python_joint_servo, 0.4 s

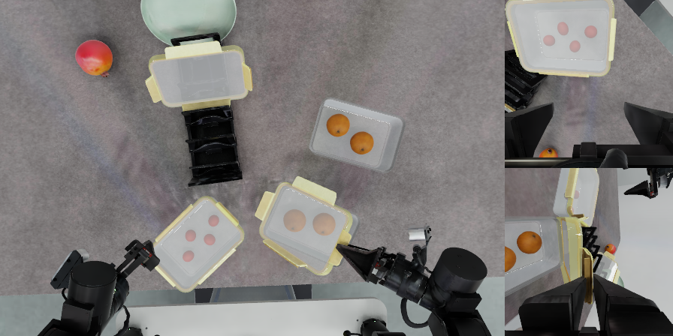R joints -4 68 55 -44 -55 40, 269 -175 218, 37 79 -48, 22 43 88, 8. L joints -18 75 73 -73 -1 -60, 248 223 176, 23 -7 -97, -65 73 -21, 92. Camera 447 -16 856, -4 0 -100, -3 -100 0
right.servo_j([-0.067, 1.181, 0.955, -0.769, -0.954, 0.691])
right.gripper.move(0.008)
left.servo_j([-0.317, 1.305, 1.274, -1.282, -0.023, -1.047])
left.gripper.move(0.092)

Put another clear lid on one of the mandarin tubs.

right.servo_j([-0.212, 1.192, 0.834, -0.899, -0.944, 0.396])
right.gripper.move(0.000)
